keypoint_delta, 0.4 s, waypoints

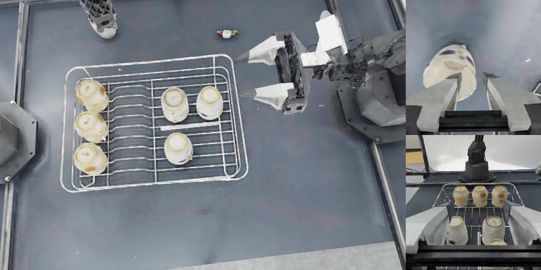R 67 562 309, -99 1 -10, -10 0 99, 62. L -261 715 553, 1 100 1, 39 1 -92, 26. Camera 794, -1 94 33, 100 2 0

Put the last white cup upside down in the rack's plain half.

R500500500499500504501500496 L501515499495499500499499492
